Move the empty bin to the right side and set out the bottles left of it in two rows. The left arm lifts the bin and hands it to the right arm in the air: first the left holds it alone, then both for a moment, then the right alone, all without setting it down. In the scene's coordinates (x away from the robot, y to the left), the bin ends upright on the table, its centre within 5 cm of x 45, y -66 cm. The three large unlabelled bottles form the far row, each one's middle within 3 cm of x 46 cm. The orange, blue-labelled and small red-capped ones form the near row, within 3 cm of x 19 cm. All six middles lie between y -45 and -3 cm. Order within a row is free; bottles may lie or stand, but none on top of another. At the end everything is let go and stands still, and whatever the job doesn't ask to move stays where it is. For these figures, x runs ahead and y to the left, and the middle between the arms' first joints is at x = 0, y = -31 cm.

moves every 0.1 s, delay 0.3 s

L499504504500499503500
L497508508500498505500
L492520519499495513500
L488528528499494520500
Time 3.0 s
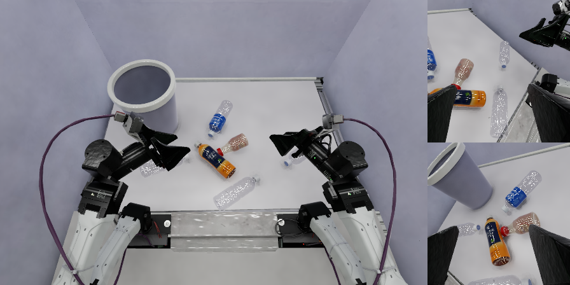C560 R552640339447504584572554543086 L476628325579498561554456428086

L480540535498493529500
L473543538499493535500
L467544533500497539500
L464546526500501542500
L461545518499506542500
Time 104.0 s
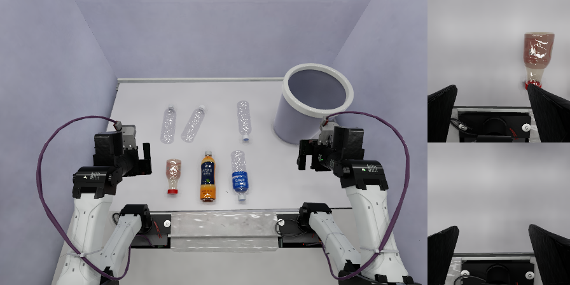C560 R585668328499577564600501501086 L432666324497577563600501504086

L502499509
L501499504
hold
hold
L499501498
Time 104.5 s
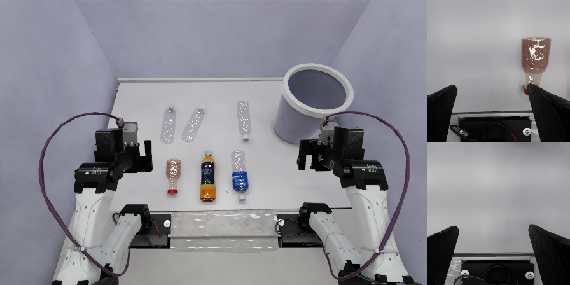C560 R585668328499577564600501501086 L433666327499576565600501500086

L499501498
hold
hold
hold
hold
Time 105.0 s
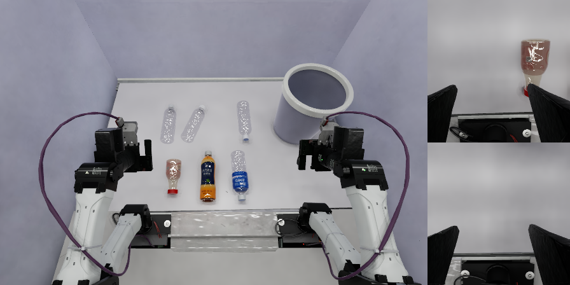C560 R585668328499577564600501501086 L433666328499576565600500501086

hold
hold
hold
hold
hold
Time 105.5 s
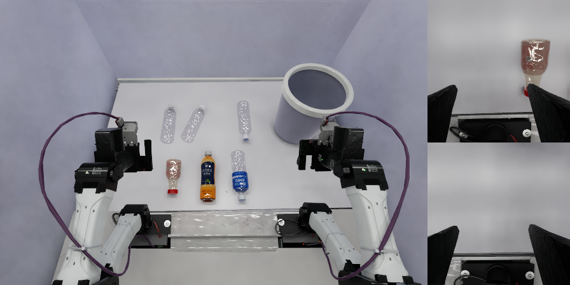C560 R585668328499577564600501501086 L433666328499576565600500501086

hold
hold
hold
hold
hold
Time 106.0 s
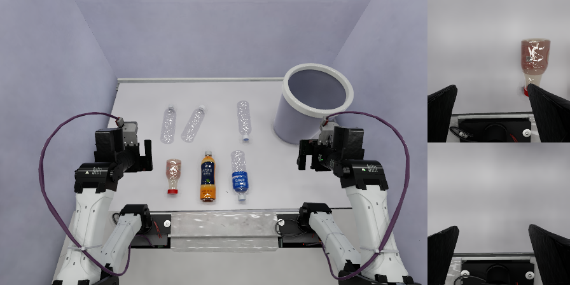C560 R585668328499577564600501501086 L433666327499576565600500501086

done
